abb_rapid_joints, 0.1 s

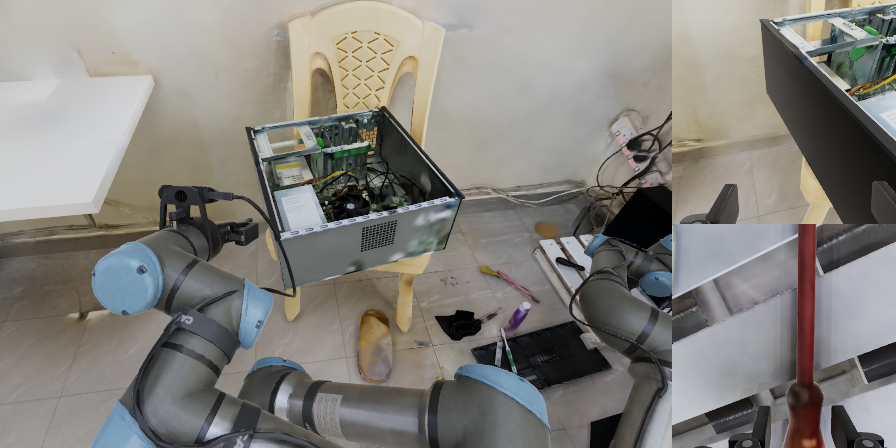R joints -127 -170 -31 -68 99 66, 658 -840 97, 9 8 -99, -97 22 -7, 43. L joints -14 -31 -128 -92 36 66, 377 293 669, 84 -2 -54, -1 -100 2, 88. Camera -91 49 1167, 69 5 -72, 7 -100 0
T_ROB_R: MoveAbsJ [-127.0,-169.8,-31.1,-67.6,98.8,65.5], vmax, fine, tool0;
T_ROB_R: g_MoveTo 43.1;
T_ROB_L: MoveAbsJ [-13.5,-31.4,-127.5,-92.2,35.8,66.5], vmax, fine, tool0;
T_ROB_L: g_MoveTo 87.6;

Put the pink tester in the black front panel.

T_ROB_R: MoveAbsJ [-127.0,-169.2,-31.2,-68.1,98.8,65.4], vmax, fine, tool0;
T_ROB_R: g_MoveTo 42.7;
